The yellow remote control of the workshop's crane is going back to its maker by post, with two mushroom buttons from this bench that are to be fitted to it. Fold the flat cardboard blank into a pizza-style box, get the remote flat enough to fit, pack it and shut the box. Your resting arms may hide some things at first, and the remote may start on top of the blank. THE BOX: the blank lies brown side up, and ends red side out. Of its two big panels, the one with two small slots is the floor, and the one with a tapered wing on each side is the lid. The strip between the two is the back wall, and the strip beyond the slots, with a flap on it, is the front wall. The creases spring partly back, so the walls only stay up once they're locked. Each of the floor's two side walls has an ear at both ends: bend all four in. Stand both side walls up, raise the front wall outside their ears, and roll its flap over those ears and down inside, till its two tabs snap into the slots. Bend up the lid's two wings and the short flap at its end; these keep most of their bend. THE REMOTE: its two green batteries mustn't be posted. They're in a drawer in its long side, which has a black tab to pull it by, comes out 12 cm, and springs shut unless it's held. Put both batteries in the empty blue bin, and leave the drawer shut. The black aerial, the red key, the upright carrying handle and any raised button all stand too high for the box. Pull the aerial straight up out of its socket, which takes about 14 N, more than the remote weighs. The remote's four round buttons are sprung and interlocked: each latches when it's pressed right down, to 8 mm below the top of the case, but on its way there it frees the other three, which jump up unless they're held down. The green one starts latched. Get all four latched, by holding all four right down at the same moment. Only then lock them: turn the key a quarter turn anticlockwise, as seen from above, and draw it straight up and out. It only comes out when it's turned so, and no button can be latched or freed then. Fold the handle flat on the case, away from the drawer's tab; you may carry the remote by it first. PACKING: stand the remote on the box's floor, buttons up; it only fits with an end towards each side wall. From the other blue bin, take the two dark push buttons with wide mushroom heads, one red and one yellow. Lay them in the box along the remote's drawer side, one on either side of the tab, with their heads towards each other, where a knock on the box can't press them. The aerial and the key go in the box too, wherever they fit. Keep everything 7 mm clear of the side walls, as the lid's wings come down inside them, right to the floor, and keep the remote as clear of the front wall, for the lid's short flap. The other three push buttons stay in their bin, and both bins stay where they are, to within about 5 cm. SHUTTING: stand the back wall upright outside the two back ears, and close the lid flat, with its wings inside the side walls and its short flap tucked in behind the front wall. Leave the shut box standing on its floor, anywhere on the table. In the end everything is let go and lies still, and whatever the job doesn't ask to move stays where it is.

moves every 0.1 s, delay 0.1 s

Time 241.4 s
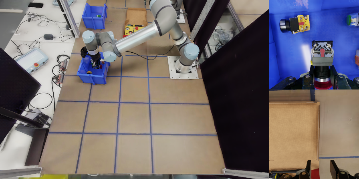C562 R538727632498586450600500497035 L430733428500600500520500598029

L510467597500545500490
L516464604500549500490
L523462610500552501490
L531458621500559501490
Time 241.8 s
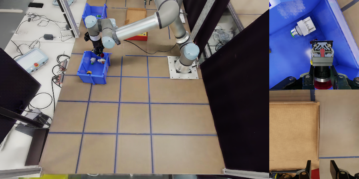C562 R538727632498586450600500497035 L433726454501600500558499581029

L526466597500547501490
L533466598500549500490
L537467596500548500490
L541467596500549500490
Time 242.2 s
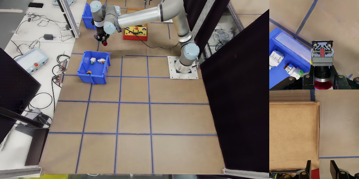C562 R538727632498586450600500497035 L440716482501600500589499545029

L542468590500547500490
L538471577500541500490
L530478557500531500490
L520484537500521501490
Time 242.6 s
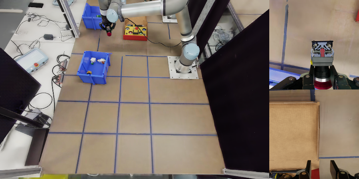C562 R538727632498586450600500497035 L449710501501600500599499513029

L512489521500512501490
L506492511500506501490
L503495505500503500490
L502497502
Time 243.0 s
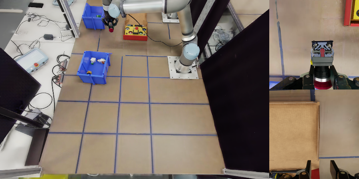C562 R538727632498586450600500497035 L452708508501600500600499500029

L501497501
L500497501
L499497500
L499498500
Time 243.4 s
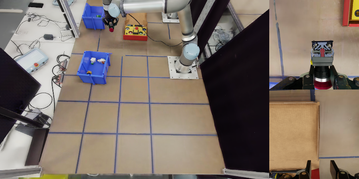C562 R538727632498586450600500497035 L453707509501600500600499498029

hold
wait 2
L502502503500502500490
L507506514500508500490
L517511530500517500490
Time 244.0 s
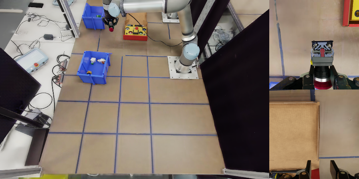C562 R538727632498586450600500497035 L453707509501600500600499498029

L529518549500527500490
L542525566500538500490
L555531581500548500490
L568536591500556500490
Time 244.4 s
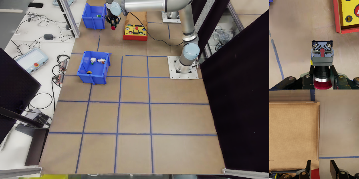C562 R538727632498586450600500497035 L458710519501600500598499478029

L580539597500562500490
L565531575500549500490
L573532575500551500490
L579533573500553500490
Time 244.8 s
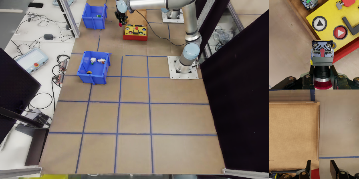C562 R538727632498586450600500497035 L475718541500600500578500437029

L589535575500557500490
L595536573500559500490
L595534566500557500490
L588531556500552500490
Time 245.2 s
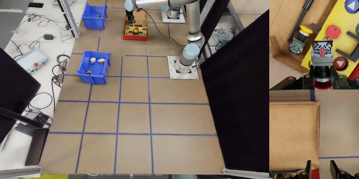C562 R538727632498586450600500497035 L494726559500600500542500409029

L575526544500544500490
L556520531500532500490
L537513519500521500490
L522508510500512500490
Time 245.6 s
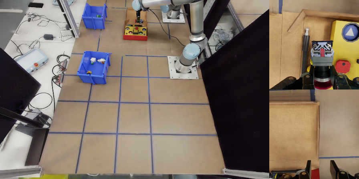C562 R538727632498586450600500497035 L514733571500600500503500400029

L512505505500506500490
L506503502500503500490
L503502501
L502501500
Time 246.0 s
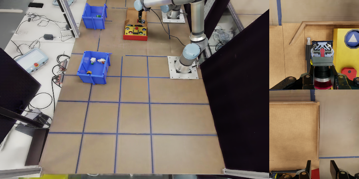C562 R538727632498586450600500497035 L516734572500600500498500400029

hold
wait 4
L500506500
L500512500
L500518500
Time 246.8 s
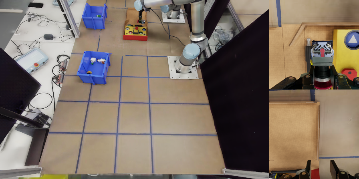C562 R538727632498586450600500497035 L517734572500600500497500400029

L500523499
L500525499
L500526499
L500527499
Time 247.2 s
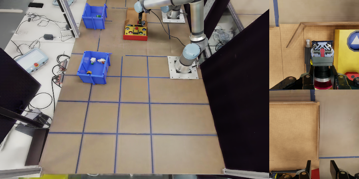C562 R538727632498586450600500497035 L517739572500600500497500400029

L501526499
L500525499
L500523500
L500522500
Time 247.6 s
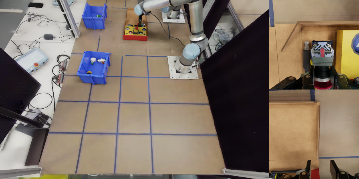C562 R538727632498586450600500497035 L517744572500600500497500400029

L500521500
L500516499
L500512499
L500507499
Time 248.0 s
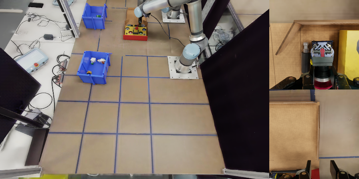C562 R538727632498586450600500497035 L517749572500600500497500400029

L500505499
L500503500500500500514
L500502500500500500505
L500501500500500500505
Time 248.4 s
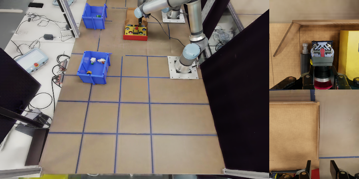C562 R538727632498586450600500497035 L517750572500600500497500400029

L500501500500500500505
hold
hold
hold
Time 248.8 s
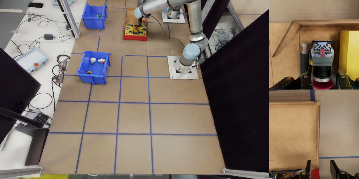C562 R538727632498586450600500497035 L517750572500600500497500400034

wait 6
L500479500
L500459500
L499439500500500500505
L499425501500500500505
L499419500500500500510
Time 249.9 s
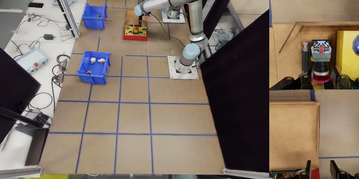C562 R538727632498586450600500497035 L517743572500600500497500400034

L500415500500500500510
L500434500500500500507
L500454500500500500505
L500473500
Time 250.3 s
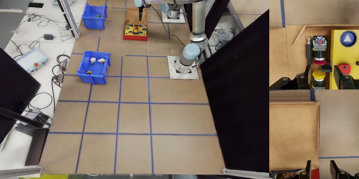C562 R538727632498586450600500497035 L517725572500600500497500400044

L500486501
L500492501
L500496501
hold
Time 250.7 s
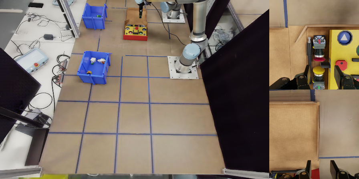C562 R538727632498586450600500497035 L517720572500600500497500400045

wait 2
L500502500
hold
L500502500
L500502500
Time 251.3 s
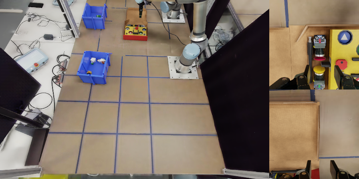C562 R538727632498586450600500497035 L517719572500600500497500400045

L500502499
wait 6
R500505497496500500500 L500494500501495499500
R500510494491500500500 L500489500502491498500
R499515492486500501500 L501484501503486497500
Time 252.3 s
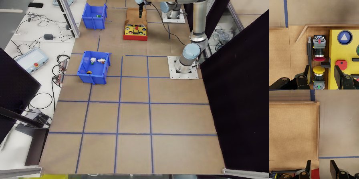C562 R538727631498586449600500497035 L517720572501600500499500400045

R500515492487500501500 L500483501503487498500
R499517492485501501500 L500480502503486498493
R499518491484501501500 L499479501503485497493
R499519490482500501500 L499478501504483497493
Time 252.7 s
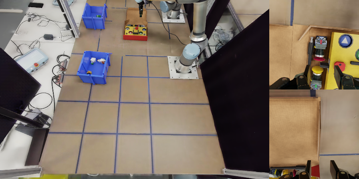C562 R538730630498580440600500497035 L517717572503600502509502400045

R500516491485500501500 L499481501503486497490
R500517491484500501500 L498480501504485497494
R500518491483500500500 L497479501504484497500
R499519490482500500500 L496478502504483497500
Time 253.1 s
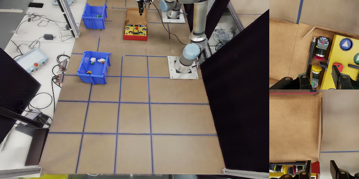C562 R538735628497571430600500497035 L517712572505600505521504402036

R499517492485500500500 L496481501503485497500
R499517492484500501494 L495481502503485497500
R499517492484500501494 L494480501503484497500
R499519491482500501494 L493479501504483497500
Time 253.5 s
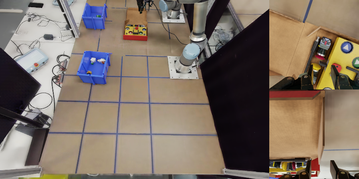C562 R538739625498561421600500497035 L516708572507599508534505406034

R499516493485500501490 L493482501504486497500
R499512495489500501500 L491481501504484497492
R499507497493501500500 L490481502504483497492
R499503499497501500500 L488480502504482497492
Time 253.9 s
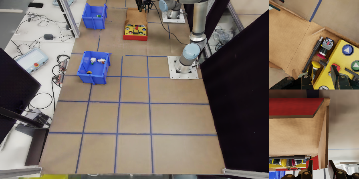C562 R538743624497550414600500497028 L514704572508599512546507412034

L486479502504481496490
L485479502504480496495
L484480501504480496500
R500500500500500500474 L488485501504485497500
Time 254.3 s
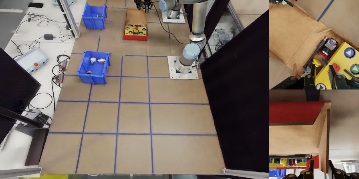C562 R538743623497549413600500496025 L511700573509598517561508421024

R500500500500500500474 L492489501503490498500
R500500500500500500474 L495493501502494499500
L497494501501497500500
R500500500500500500485 L498496501
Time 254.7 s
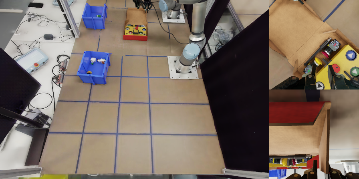C562 R538743623497549413600500496009 L509698573510598520568508427023

L499496501
L500497501
L500498500
hold
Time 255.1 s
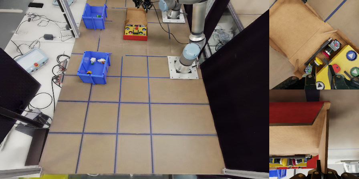C562 R538743623497549413600500496004 L508697573509597520568508428023

hold
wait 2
R500495498504500500496 L497498500501496499500
R500490496508500500496 L494495500501493498500
R500485494512500500496 L491492500502489497500
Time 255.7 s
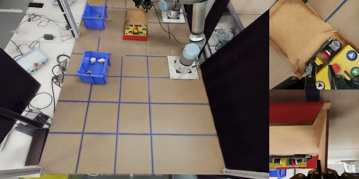C562 R538743623496550413600500496004 L508697573509597521569509428023

R500482493515499499496 L489490501503487497500
R500480491516499499496 L488489501503485496492
R500480490517499499496 L487489501503485496492
R500479489517500499496 L486489501503484496492
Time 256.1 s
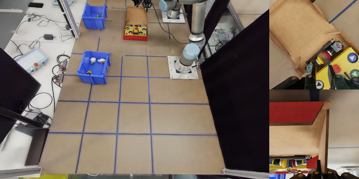C562 R537739622497559419600500496004 L506694573509597524576509435023

R500480489517500499496 L486489500503485496490
R500480488517500500496 L486490500503485496494
R500480487517500500496 L486490500503484496500
R500481487517500500496 L486490500503484496500
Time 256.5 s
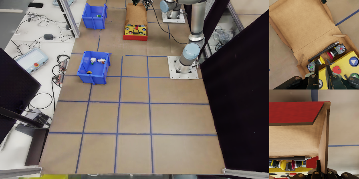C562 R537734619498570428600500496004 L503691573509596527584508446014

R500481486517500499496 L486490501503484496500
R500482486517500499496 L486489501503484496500
R500482485517500499496 L486489501503485497500
R500483484518500499496 L486489501503484496500
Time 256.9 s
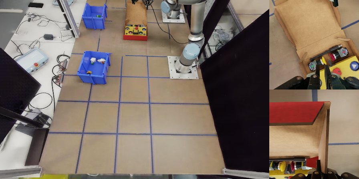C562 R537730616498579439600500496004 L500688573508595531590506458011

R500483484517500500496 L486490501503485497500
R500484483517500500496 L486489501503485496493
R500484483517500500496 L486489500503484496493
R500484482517500500496 L485489500503484496493
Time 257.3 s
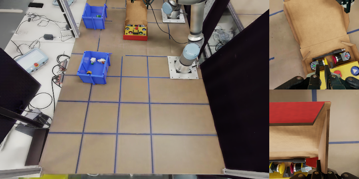C562 R537726612498587451600500496004 L497686573506594534595505469011

R499485483517500499496 L486490500503484496490
R499485482517500499496 L485490501503484497494
R499486481517500499496 L485490501503485497500
R499486481518500500496 L485489501503484497500
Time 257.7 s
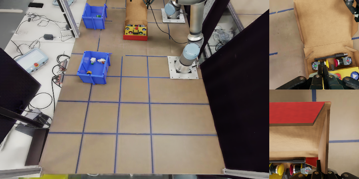C562 R537722608499593464600500497004 L493683573504593537598503482003

R499487481517500500496 L486489501503485496500
R499488480517500500496 L489492500503488497500
R499489480517500500496 L492495500502492498500
R499489480518500500496 L495498500501496499500
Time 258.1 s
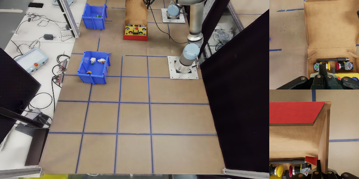C562 R537719604500597477600500497004 L490680574502592540600501494001

R499490480517500500496 L497499500
R499491479517500500496
R499492479518500500496
R498492478518500500496
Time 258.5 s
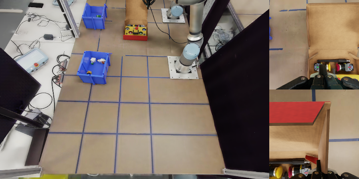C562 R537717599500600492600500497004 L489679574501591540600500497001

R498493479517500500496
R498494478517500500496
R498495478517500500496
R498495477518500500496
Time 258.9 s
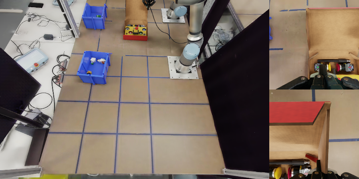C562 R537716594500600506600500496004 L489680574501591540600500497001

R499496478517500499496
R499497478517500499496
R499498478518500499496
R499499477518500500496
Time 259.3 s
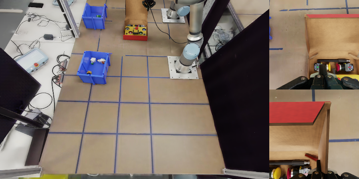C562 R537715588501598520600500496004 L489680574501592540600500497001

R499499479517500500496
R499500479517500500496
R499501478518500500496
R499502478518500499496
